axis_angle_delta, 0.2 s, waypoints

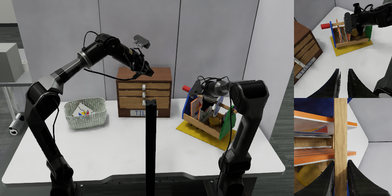R 392 -311 187, 70 -24 -67, 49 -52 70, 15. L 236 -14 418, 40 -62 -67, -86 -51 -4, 9. Camera -657 28 870, 84 -3 -54, -4 -100 0

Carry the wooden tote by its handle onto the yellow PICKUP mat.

right position: 0.0 0.0 -2.0; rotation: -0.17 0.72 0.67 0.3; gripper: 0.0
left position: 0.0 0.0 -0.1; rotation: 0.06 -0.86 -0.50 0.3; gripper: 0.8
